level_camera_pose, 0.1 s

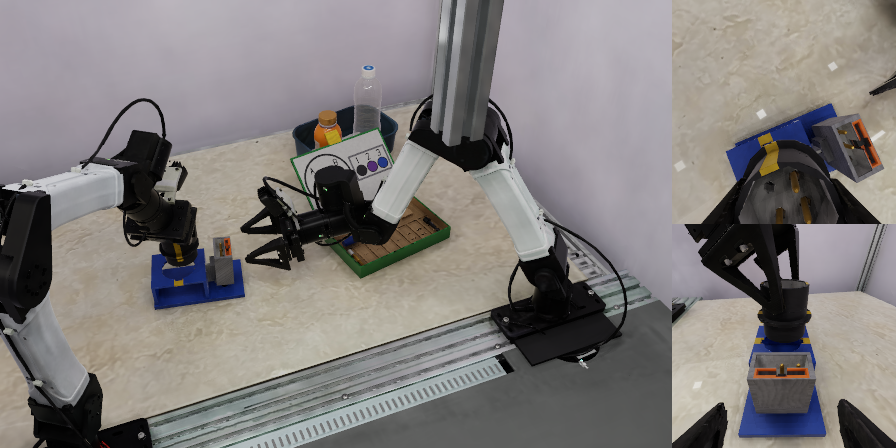R -161 823 928, -97 17 -19, -19 0 98, 79. L -284 781 906, 14 86 49, 98 -5 -20, 56. Camera 909, 0 64 77, 100 1 0
R460706482403517481481500598079 L429695476514586549598495480056

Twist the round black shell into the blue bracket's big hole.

L427698475511587548598498480016
